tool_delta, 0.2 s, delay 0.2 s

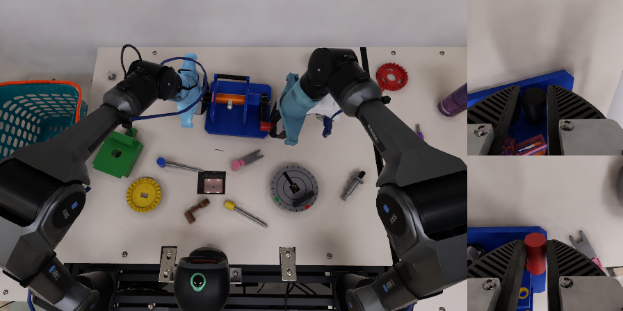R 94 626 264, -26 97 -1, -8 -3 -100, 20. L -84 638 351, 25 90 36, 10 -40 91, 24. Camera 685, -1 96 29, 100 1 0

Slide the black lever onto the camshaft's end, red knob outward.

R488499504500501499480 L500500500500500500476
